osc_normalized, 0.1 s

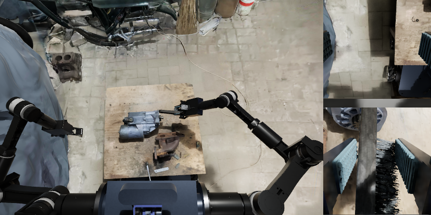R 502 -125 204, 19 56 -81, 98 -9 17, 40. L 322 440 321, 1 0 -100, 4 -100 0, 84. Camera 68 -48 1346, 37 1 -93, -1 -100 -2

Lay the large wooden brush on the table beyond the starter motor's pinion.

[0.020, -0.030, -0.008, 0.000, 0.000, 0.000, 1.00, 0.000, 0.000, 0.000, 0.000, 0.000, 0.000, -1.00]
